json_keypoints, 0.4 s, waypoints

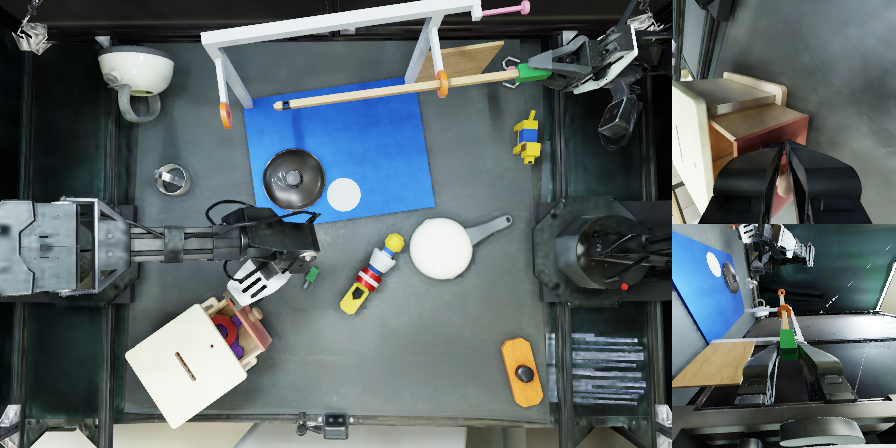R 271 -288 226, -14 99 1, 1 0 100, 20. L -78 162 64, -40 57 -72, 47 -54 -69, 0. Camera 3 -10 870, 6 1 -100, 0 -100 -1
{"right": {"points": [288.0, -406.8, 225.2, 270.7, -287.9, 206.0, 271.1, -288.1, 245.9]}, "left": {"points": [-30.9, 93.2, 149.8, -73.6, 156.5, 56.7, -83.1, 167.3, 70.6]}}

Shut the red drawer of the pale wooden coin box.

{"right": {"points": [288.1, -406.8, 225.4, 270.7, -288.0, 212.3, 271.0, -288.0, 239.7]}, "left": {"points": [-45.1, 109.4, 140.1, -89.0, 176.3, 50.1, -98.4, 186.5, 64.5]}}
